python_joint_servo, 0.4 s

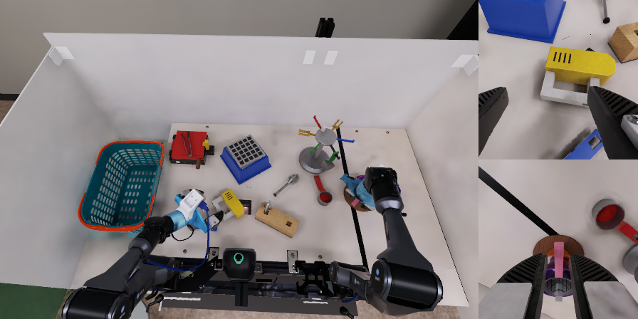R joints -10 74 -52 -10 63 39, 238 -361 267, 15 -19 -97, 70 72 -3, 28. L joints -5 60 -9 91 -28 -64, 222 155 216, 57 -53 -63, -68 -73 -1, 93. Camera -89 29 1077, 50 3 -86, 4 -100 -1
right.servo_j([-0.172, 1.289, -0.912, -0.174, 1.097, 0.675])
right.gripper.move(0.028)
left.servo_j([-0.094, 1.043, -0.162, 1.593, -0.488, -1.124])
left.gripper.move(0.093)

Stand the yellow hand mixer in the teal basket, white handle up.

left.servo_j([-0.067, 1.217, -0.133, 1.477, -0.621, -0.799])
left.gripper.move(0.094)
